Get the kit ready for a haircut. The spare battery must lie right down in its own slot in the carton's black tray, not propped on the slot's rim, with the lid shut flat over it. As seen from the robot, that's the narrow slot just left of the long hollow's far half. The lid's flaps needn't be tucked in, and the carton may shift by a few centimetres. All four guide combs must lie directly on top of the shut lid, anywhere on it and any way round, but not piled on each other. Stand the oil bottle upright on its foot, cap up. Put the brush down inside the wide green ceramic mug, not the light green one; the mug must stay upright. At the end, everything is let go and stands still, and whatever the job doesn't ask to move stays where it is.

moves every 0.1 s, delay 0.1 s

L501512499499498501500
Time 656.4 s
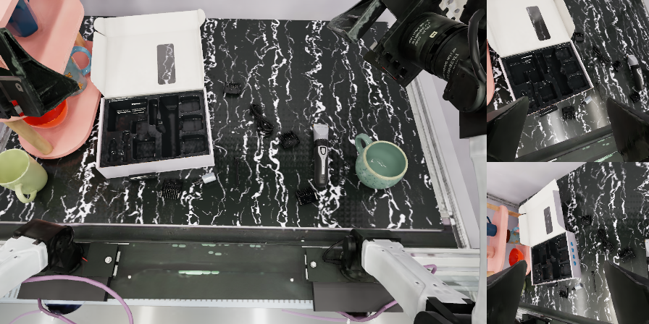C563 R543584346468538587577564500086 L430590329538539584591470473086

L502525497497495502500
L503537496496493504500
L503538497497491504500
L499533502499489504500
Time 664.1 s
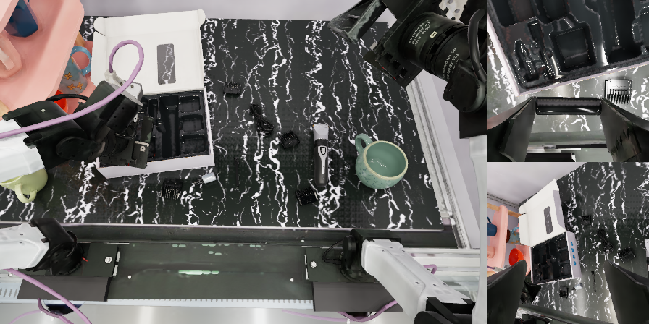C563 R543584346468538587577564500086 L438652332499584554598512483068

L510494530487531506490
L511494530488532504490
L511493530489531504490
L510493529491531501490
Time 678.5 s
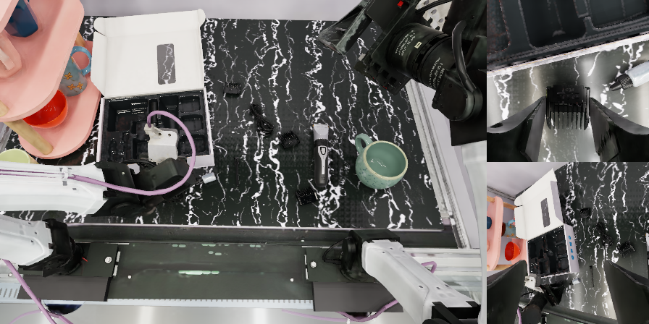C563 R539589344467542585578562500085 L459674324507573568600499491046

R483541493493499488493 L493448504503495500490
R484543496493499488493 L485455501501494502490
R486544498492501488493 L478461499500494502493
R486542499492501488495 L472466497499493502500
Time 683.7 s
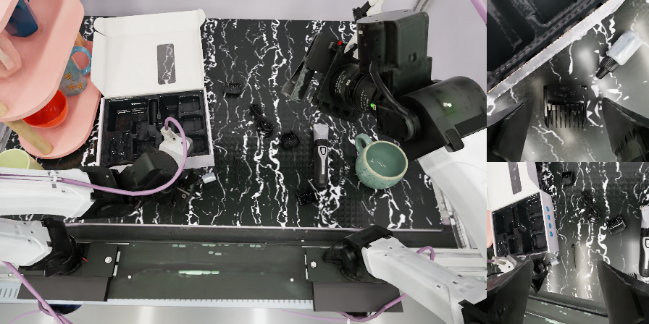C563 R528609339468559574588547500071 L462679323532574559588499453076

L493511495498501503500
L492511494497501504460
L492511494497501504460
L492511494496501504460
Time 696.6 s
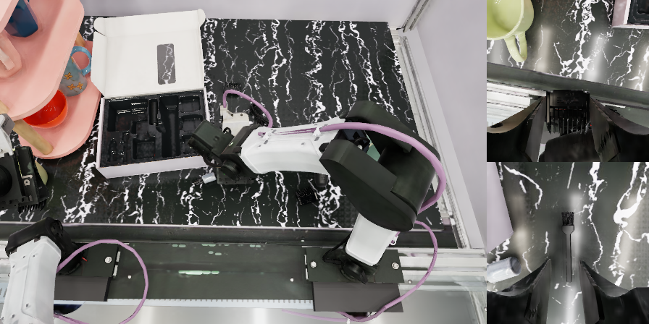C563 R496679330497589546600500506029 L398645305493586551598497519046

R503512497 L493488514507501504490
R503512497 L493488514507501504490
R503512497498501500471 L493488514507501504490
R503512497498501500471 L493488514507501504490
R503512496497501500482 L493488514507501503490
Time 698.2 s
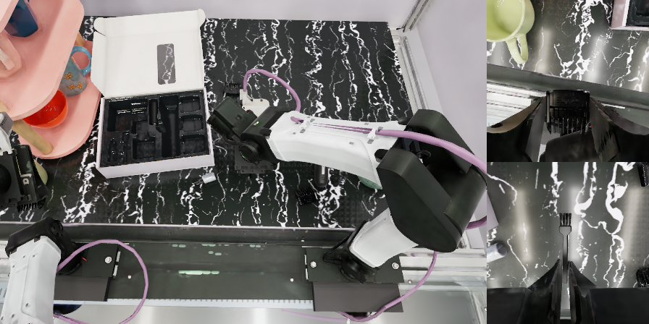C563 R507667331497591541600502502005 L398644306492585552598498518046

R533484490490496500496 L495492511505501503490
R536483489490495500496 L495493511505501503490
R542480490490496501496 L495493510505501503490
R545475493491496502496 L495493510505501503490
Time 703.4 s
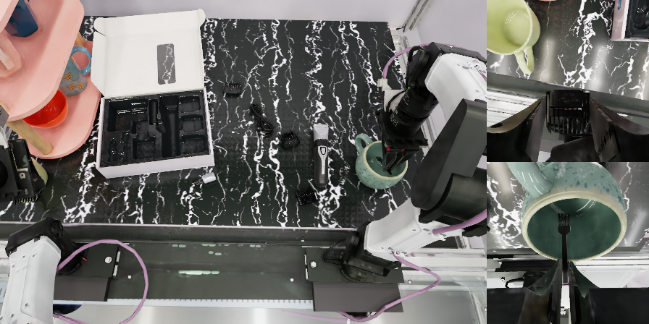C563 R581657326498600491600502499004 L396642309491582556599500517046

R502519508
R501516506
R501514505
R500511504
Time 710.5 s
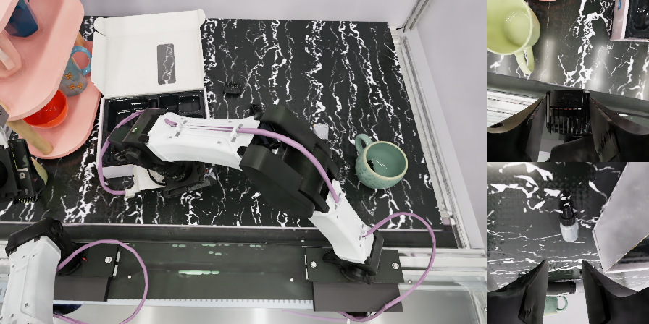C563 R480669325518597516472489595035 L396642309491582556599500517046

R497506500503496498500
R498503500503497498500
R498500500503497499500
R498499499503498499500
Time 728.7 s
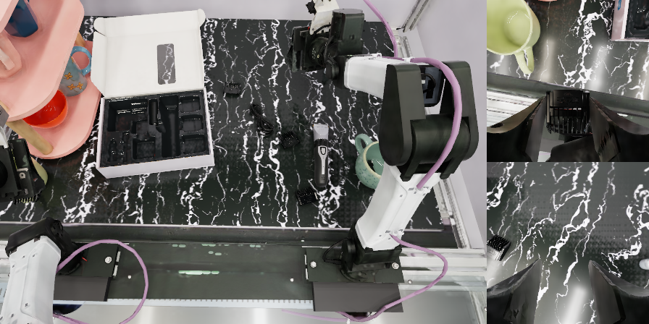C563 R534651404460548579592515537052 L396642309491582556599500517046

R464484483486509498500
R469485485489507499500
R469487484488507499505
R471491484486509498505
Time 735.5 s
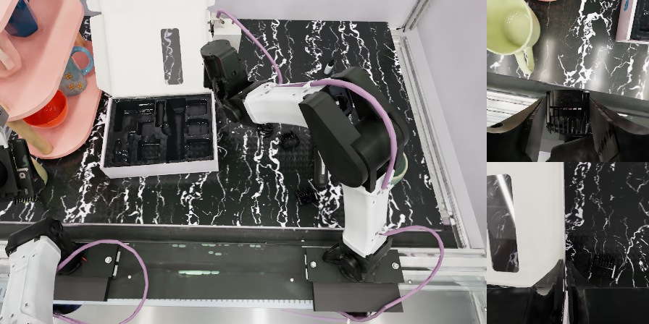C563 R482648392475530592596517521002 L396642309491582556599500517045

R498488494518500501499
R498490492519500501499
R499491490520500502499
R500491487521500502499
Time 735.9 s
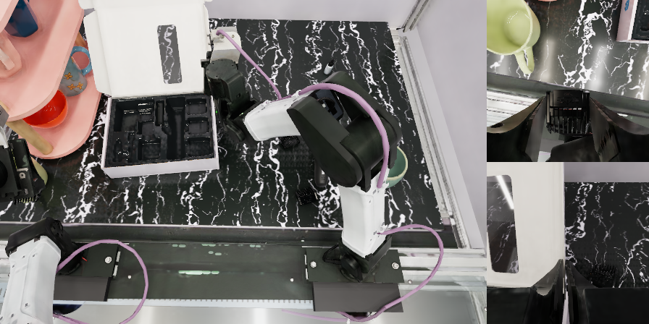C563 R481647390474512596596514525002 L396642309491582556599500517045

R499491490516500502499
R500493489515500502499
R500494488516500502499
R500495486518500502499
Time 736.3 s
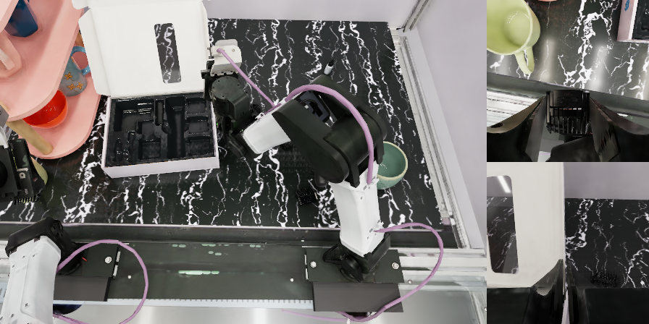C563 R481646389473500596596512526002 L396642309491582556599500517045

R500495486517500502499
R501495488512500501499
R501495490507500501499
R501495492504500500499
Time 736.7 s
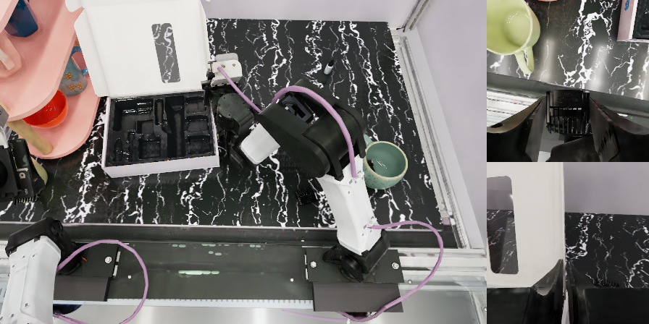C563 R481646387473487595596509528002 L396642309491582556599500517045

R501495493503500500499
R501495493
R501496493
R501495493
R501495493503500500499
R501495493503500500499
R501495493
R501495493
R501495493
R500495493
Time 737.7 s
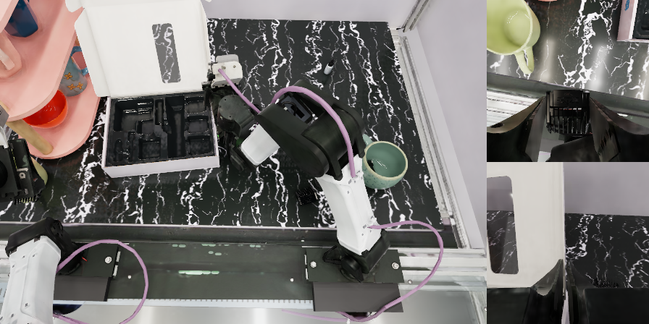C563 R481646386474486596596509528002 L396642309491582556599500517045

R499495495
R498496497
R498496498
R498497499
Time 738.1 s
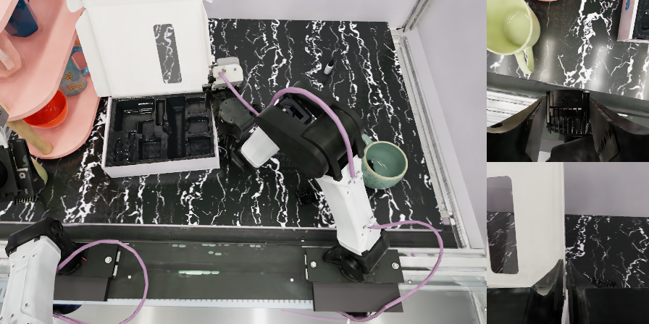C563 R482646385475485596596509527002 L396642309491582556599500517045

R498497499
R498497499
R498497499
R498497499
R498497499
R498497499
R498497499
R498498499
R498498499
R499498499
R499498499
R499498499
R499498499
R499498500
R499498499
R499498500
R499498500500499501539
R498498500500499501539
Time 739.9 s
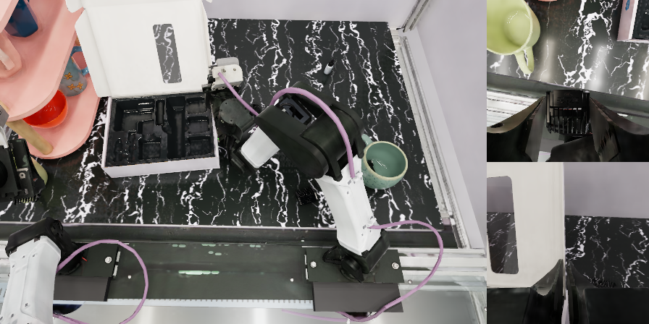C563 R482646385475485595596508527005 L396642309491582556599500517045

R498499500500499501532
R498501500
R498503500
R498504500
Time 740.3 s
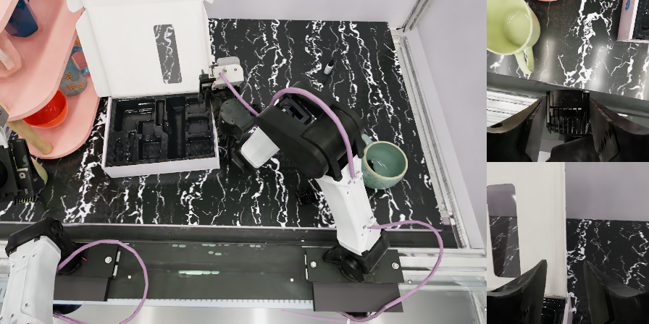C563 R482644385475483595596509527040 L396642309491582556599500517045

R498504500
R502488490
R506473480499499500500
R518464474497495502496
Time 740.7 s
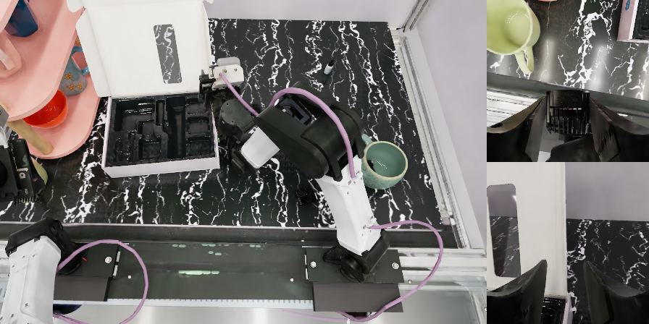C563 R482644384474483595596509527040 L396642309491582556599500517045

R528457474497491506500
R537471490493486507486
R539489504489481507489
R524507526485479505482
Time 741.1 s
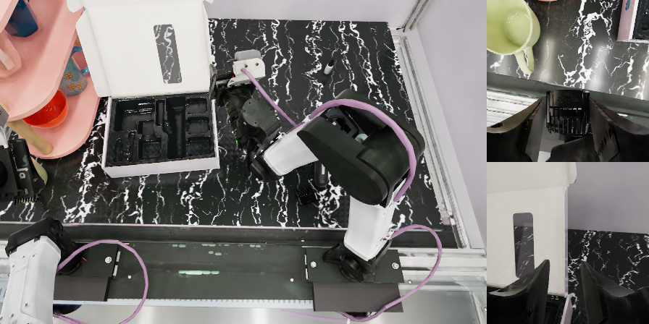C563 R490628376468478592593513536030 L396642309491582556599500517045

R504517534482476504489
R485519532483475503492
R476512535484474505491
R478513538483475505492
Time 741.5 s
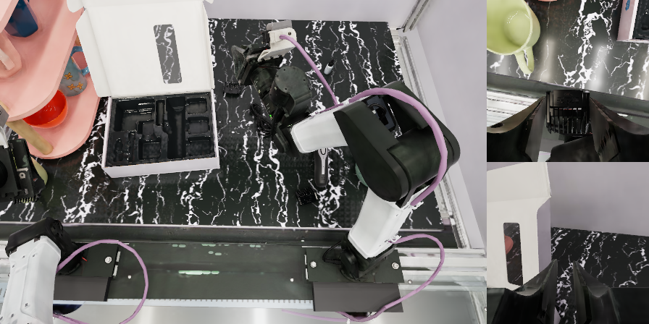C563 R497626387454483587585520549014 L396642309491582556599500517045

R483514536483478505495
R486513538482479505495
R484513538482479505495
R484513535483480505500
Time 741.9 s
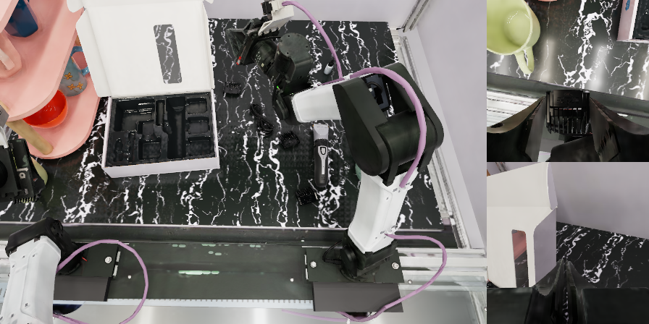C563 R492625399439486578573528563000 L396642309491582556599500517045

R485514536482480505500
R485516536481480505500
R486513534482482505500
R485513535481481505500
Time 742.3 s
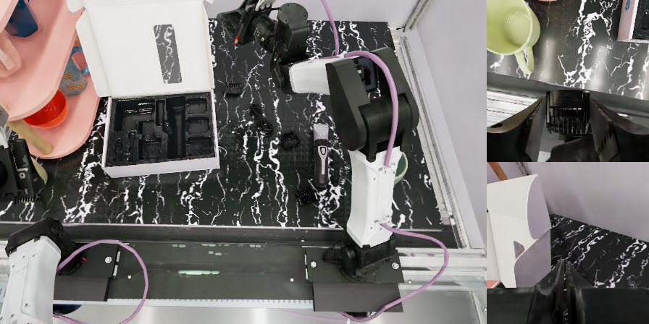C563 R486624413425488565557536574000 L396642309491582556599500517045

R484514534479480505500
R487513529481482504500
R480515516480482504500
R472517503478481504500
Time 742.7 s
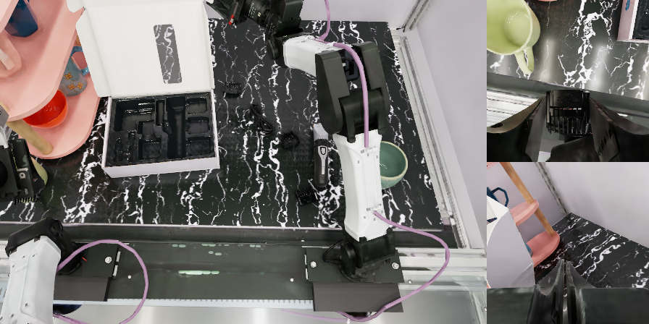C563 R480623422416488553544542579000 L396642309491582556599500517045

R471513499480483504500
R468511494481483504500
R465511488481483503500
R473498476482485501500
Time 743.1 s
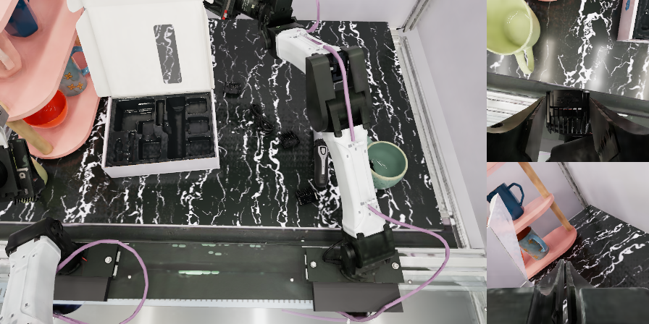C563 R471624422408488538527551582000 L396642309491582556599500517045

R485486465482488499500
R497473456480486496500
R505454450479482494500
R506447444483482492500
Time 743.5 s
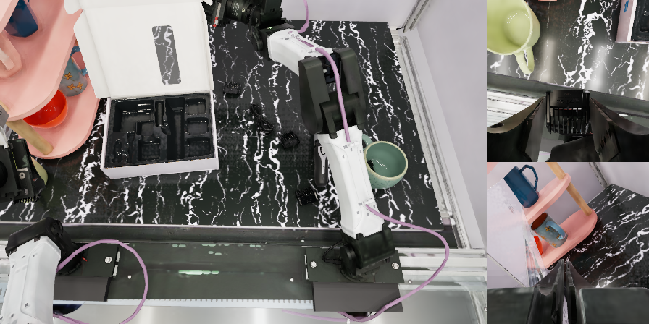C563 R467626415405494529520561577000 L396642309491582556599500517045

R506458440485484490500
R506473439486487487500
R504490453488491489500
R503502454488492488500
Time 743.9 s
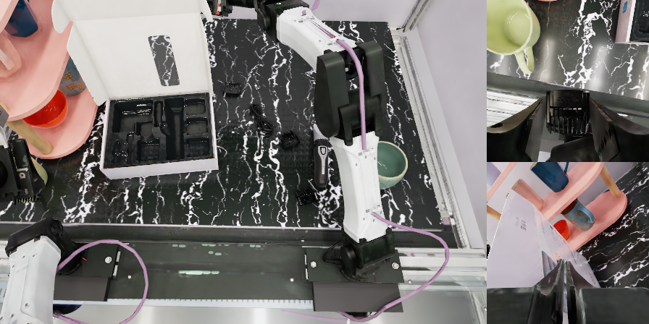C563 R468612401401503517514565574000 L396642309491582556599500517045

R504509452488493487500
R507510448487493486500
R507507443491495484500
R508505442495497483500
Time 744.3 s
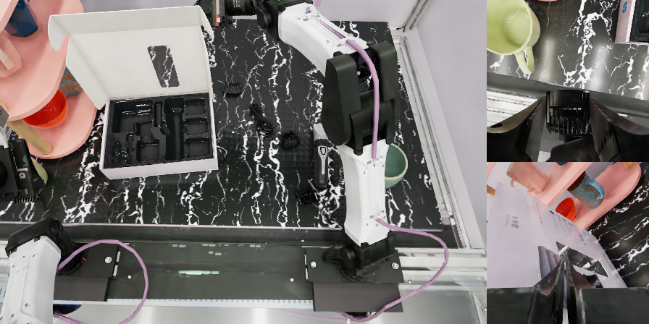C563 R468615390402514510517568571000 L396642309491582556599500517045

R509506445497499483500
R509510447498501483500
R511515450499502482500
R512521453499502482500
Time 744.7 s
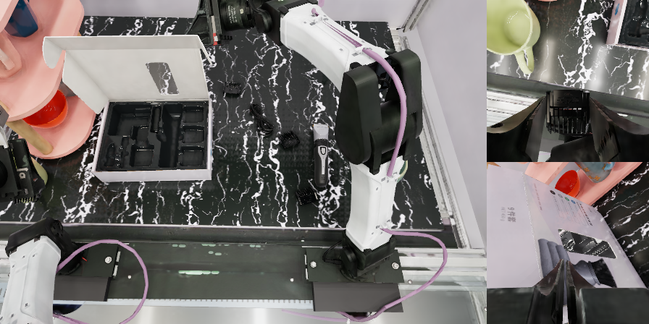C563 R469616374404527508524565572000 L396642309491582556599500517045

R512527456499502480500
R513532458499503479500
R513532462499503480500
R514536463500503479500
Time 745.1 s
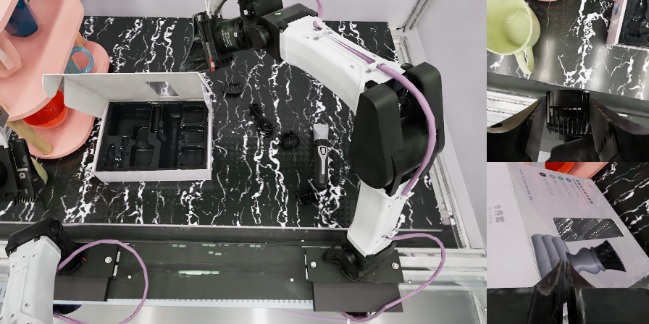C563 R470623360410543509534557575000 L396642309491582556599500517045

R514538466502504477500
R514533472502504480500
R515537474503504478500
R516540476503504477500
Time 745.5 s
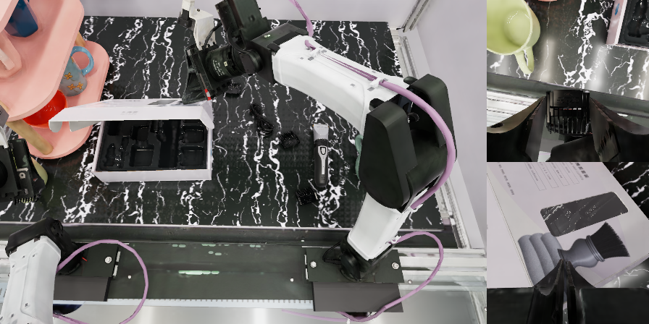C563 R470631352417555511542548577000 L396642309491582556599500517045

R516536480503504479500
R515540482501503478500
R516543486501503478500
R516546489500503477500
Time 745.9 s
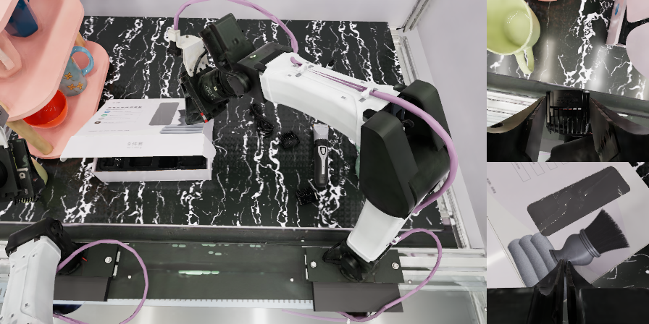C563 R470641346427567514549536580000 L396642309491582556599500517045

R516542490498502480500
R515545492497502480500
R515543493498502480500
R514540493498502481500
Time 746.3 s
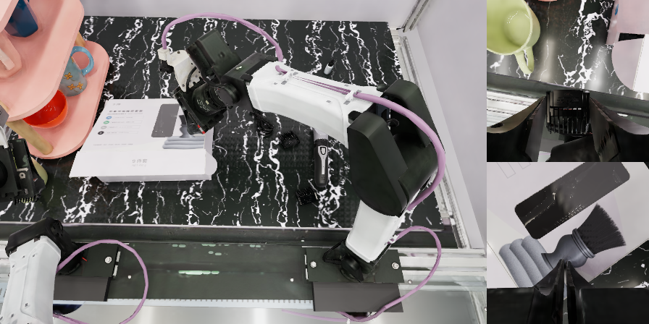C563 R470650345438576518553525581000 L396642309491582556599500517045

R513537492498501482500
R513531494498502484500
R514524496497502487500
R513520496497502489500
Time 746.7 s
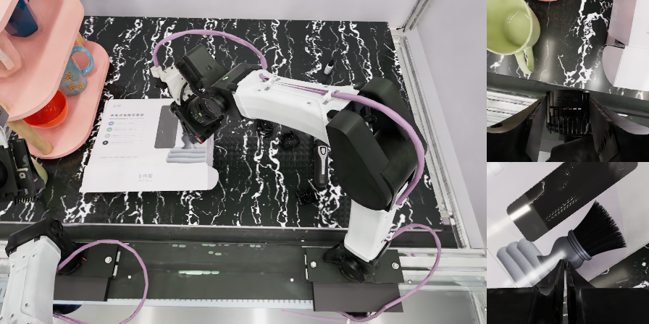C563 R470657344444581518553519583000 L396642309491582556599500517045

R513518496497502489500
R512518496497502490500
R511519495496502489500
R511519496496502489500
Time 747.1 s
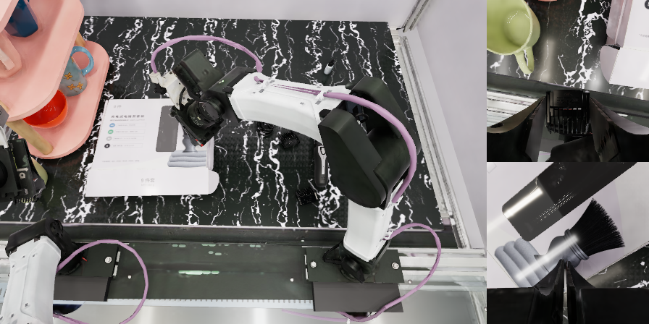C563 R471661344448584518554515583000 L396642309491582556599500517045

R511515496496502491500
R510510496496502492500
R510507497497502493500
R510507497497502493500
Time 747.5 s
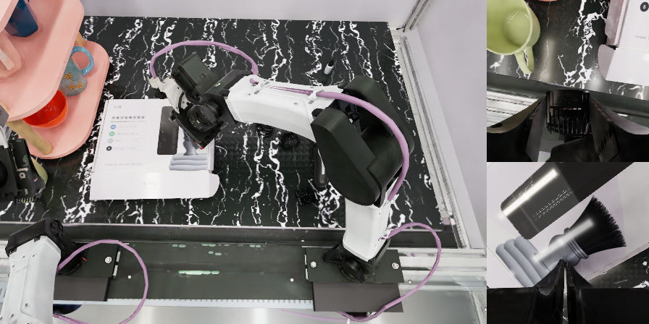C563 R471663344450585518554514583000 L396642309491582556599500517045

R510507497497502493500
R510507497497502494500
R510507497496502494500
R509507497496502494500
R509507497496502494500
R509507497497502494500
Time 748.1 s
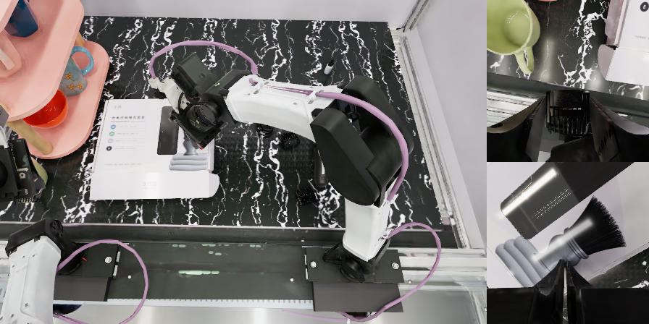C563 R471663344451585518554514583000 L396642309491582556599500517045

R509507497497502494500
R510507497497502494500
R510507497497502494500
R509507497497502495500
R511514495496502494500 L510499504502498501490
R513521494496502494500 L519498508504497501490
R513520494496502494500 L530500514503497502490
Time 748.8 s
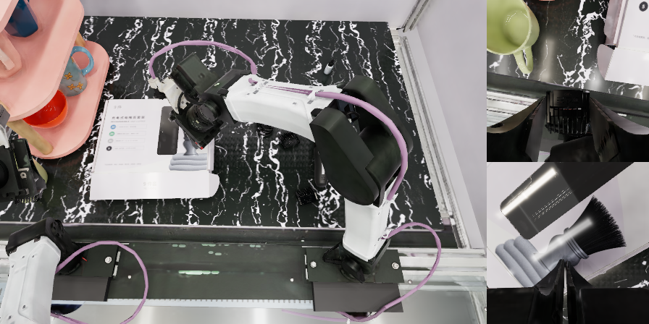C563 R471663344451585518554514583000 L400641310493582557599500511045

R513520494496502494500 L530504517502491501490
R513520494496502494500 L520507517500485501490
R511505495497502495500 L513510523500482501490
R510490496498502496500 L509512527502481502490
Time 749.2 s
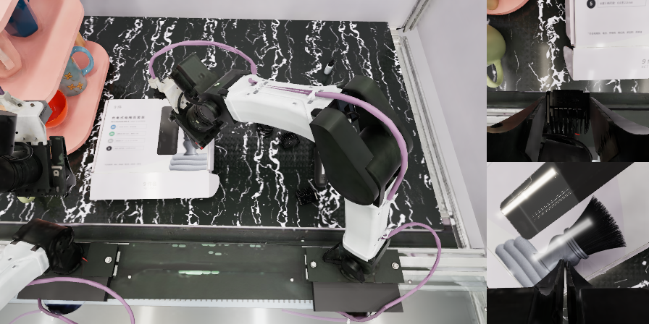C563 R471663344451585518554514583000 L412642312499582557600500502046

R509476497499502497500 L513513531504487502490
R509463498498503497500 L517513537506494501490
R508450498499505498500 L517512543507496501490
R508447498499505499500 L515510544508498501490
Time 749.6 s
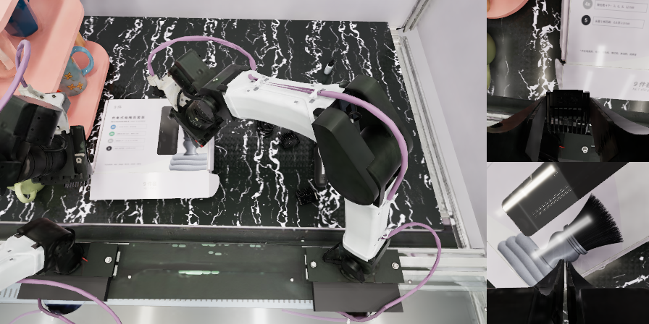C563 R471659344453586518555513583000 L417646320493583556599501511046

R514458501497509497514 L516511546509501501490
R518471505495512495507 L517513546509502500490
R520483508494514494506 L515513543509503500490
R524494519494519494505 L514517541510504500490
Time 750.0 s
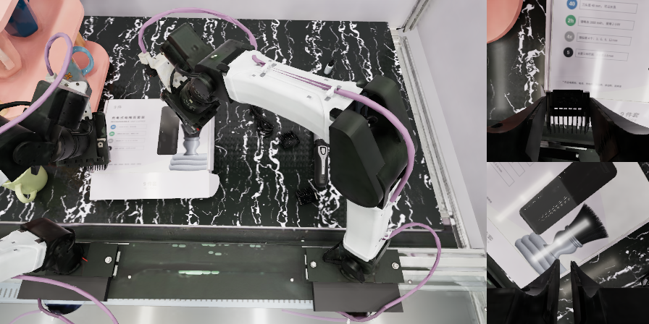C563 R470647346452585521557512581007 L422651331493582557599501510046

R528504530495524493510 L514522539510504500490
R530513540495527493519 L510526530508504500490
R529517545496528494512 L507525523507503500490
R524514536497524496509 L504517517507502499490
